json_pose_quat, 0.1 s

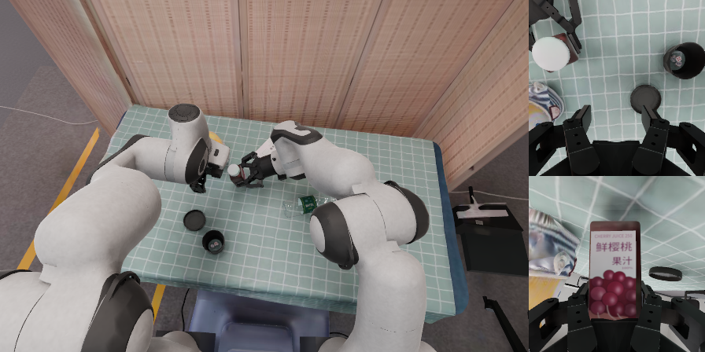R 582 96 95, -9 87 -49, -95 -22 -22, 47. L 497 189 210, 0 1 -100, -98 20 0, 58. Camera 63 7 1041, 48 -1 -88, 3 -100 2
{"right": {"position": [0.582, 0.096, 0.095], "rotation": [0.382, -0.709, 0.492, 0.331], "gripper": 0.047}, "left": {"position": [0.497, 0.189, 0.210], "rotation": [0.003, -0.631, 0.776, 0.002], "gripper": 0.058}}

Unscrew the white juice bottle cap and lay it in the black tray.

{"right": {"position": [0.584, 0.097, 0.093], "rotation": [0.383, -0.677, 0.509, 0.370], "gripper": 0.007}, "left": {"position": [0.519, 0.168, 0.215], "rotation": [0.001, -0.631, 0.776, 0.001]}}
